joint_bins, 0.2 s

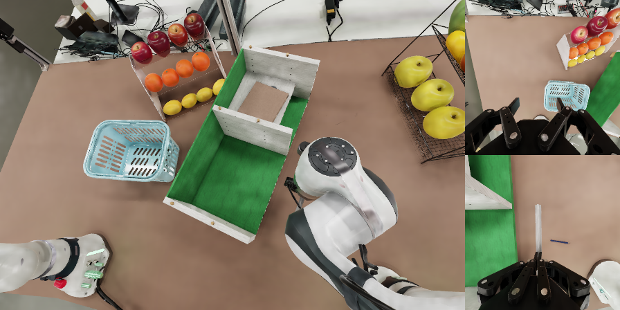R joints 27 -22 16 -160 9 137 56, 263 -287 160, -2 -2 -100, -34 -94 3, 3. L joints 1 5 -2 -80 0 81 -3, 557 537 492, -7 0 -100, 5 -100 -1, 87. Camera 156 -193 845, 31 19 -93, 9 -98 -17

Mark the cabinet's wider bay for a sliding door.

123 161 141 146 118 143 144 0 128 128 128 128 128 128 128 255
